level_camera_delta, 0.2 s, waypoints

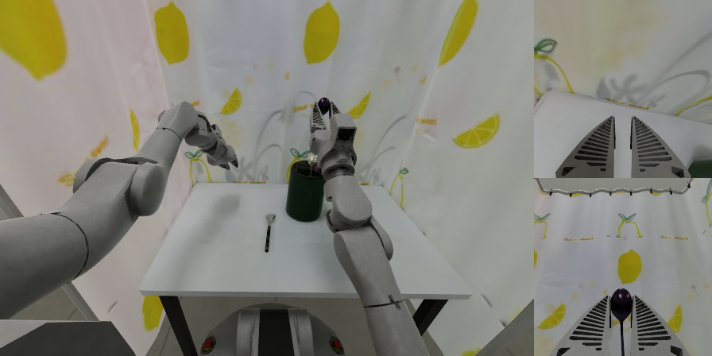R 162 133 634, 1 -41 91, 100 0 -1, 35. L -150 425 834, 16 71 69, 96 -26 5, 27. Base. Camera 591, 0 50 86, 100 0 0

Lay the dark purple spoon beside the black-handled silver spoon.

R500500500500500500490 L497495505501498501502 B499500500
